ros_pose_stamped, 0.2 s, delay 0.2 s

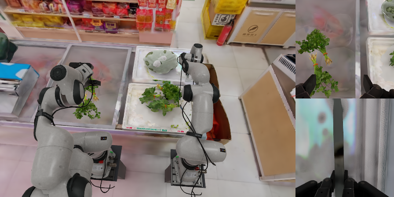R 793 -360 45, 2 0 -100, -1 -100 0, 19. L 349 357 417, 47 -1 -88, 1 -100 1, 89. Camera -200 -21 1226, 50 2 -86, 7 -100 2
right_pose: {position: {x: 0.7927, y: -0.3595, z: 0.0446}, orientation: {x: 1.000, y: -0.004, z: 0.011, w: 0.001}}
right_gripper: {position: 0.0190}
left_pose: {position: {x: 0.3495, y: 0.3575, z: 0.4166}, orientation: {x: 0.970, y: 0.008, z: 0.244, w: 0.005}}
left_gripper: {position: 0.0892}

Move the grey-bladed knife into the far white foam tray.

right_pose: {position: {x: 0.7942, y: -0.3613, z: 0.0365}, orientation: {x: 1.000, y: -0.004, z: 0.015, w: -0.001}}
right_gripper: {position: 0.0365}
